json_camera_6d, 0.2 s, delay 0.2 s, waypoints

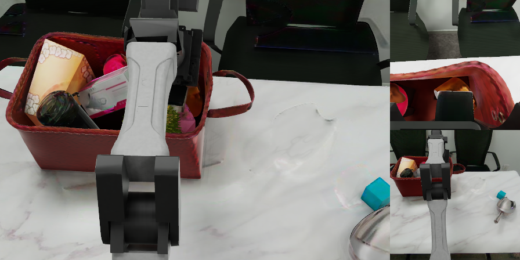R -39 -89 935, 12 -2 99, 99 10 -12, 49. Camera 805, 0 -64 -77
{"arm": {"position": [-0.039, -0.089, 0.935], "rotation": [0.095, -0.995, -0.036, 0.988, 0.099, -0.121], "gripper": 0.049}}

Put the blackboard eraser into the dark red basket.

{"arm": {"position": [-0.033, -0.088, 0.939], "rotation": [0.103, -0.994, -0.044, 0.984, 0.108, -0.140], "gripper": 0.006}}
